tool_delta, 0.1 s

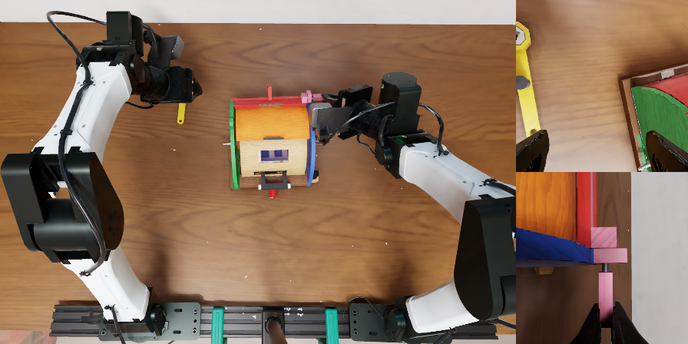R 150 657 390, -53 49 69, -1 -82 58, 7. L -156 660 411, 42 84 35, 91 -37 -19, 60. Camera 786, 0 95 32, 100 0 0

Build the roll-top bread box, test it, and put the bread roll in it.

R506500504500503500493 L500500500500500500499
